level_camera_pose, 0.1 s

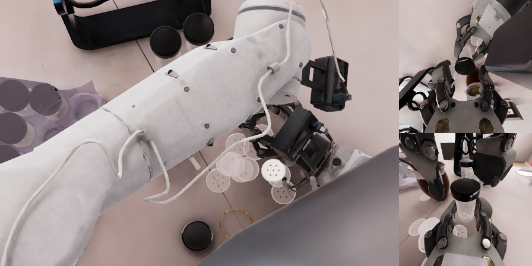R 70 931 189, -81 7 59, 59 -1 81, 42. L 69 879 186, 0 100 0, -11 0 -99, 63. Camera 978, 0 99 15, 100 0 0
R517733297419507559559499581042 L517720297500600500489500401063

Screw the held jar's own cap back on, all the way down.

R517733297419507559559499581026 L516713296501600501493501400064
